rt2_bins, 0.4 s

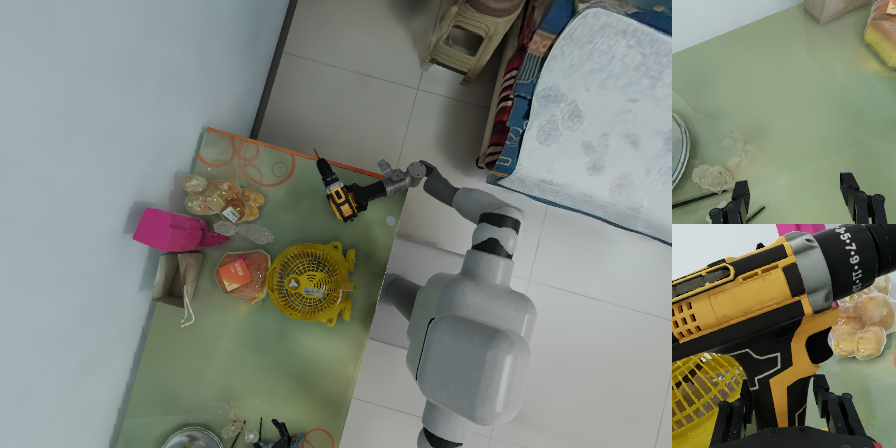R 338 -252 116, 78 60 21, 63 -72 -29, 49. L 368 433 194, 76 -29 -57, -38 -92 -4, 72. Camera 315 -116 1396, 2 -6 -100, -96 -27 0

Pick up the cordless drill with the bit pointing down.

0 125 125 127 128 128 129 235 128 128 128 128 128 128 0
